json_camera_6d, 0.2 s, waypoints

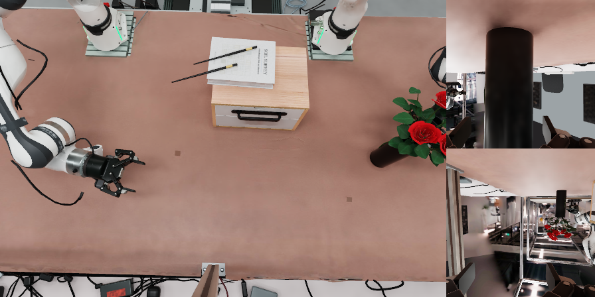R -264 92 853, 97 23 -7, 24 -92 31, 89. L 681 -29 983, -78 62 -5, 61 75 -24, 89. Camera 1045, 1 -32 -95
{"right": {"position": [-0.264, 0.092, 0.853], "rotation": [-0.003, 0.314, 0.949, 0.236, -0.922, 0.306], "gripper": 0.089}, "left": {"position": [0.681, -0.029, 0.983], "rotation": [0.113, 0.220, 0.969, 0.613, 0.752, -0.243], "gripper": 0.089}}

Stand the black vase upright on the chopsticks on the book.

{"right": {"position": [-0.264, 0.092, 0.853], "rotation": [-0.003, 0.314, 0.949, 0.237, -0.922, 0.306], "gripper": 0.089}, "left": {"position": [0.660, -0.012, 0.988], "rotation": [0.127, 0.215, 0.968, 0.622, 0.743, -0.246], "gripper": 0.089}}
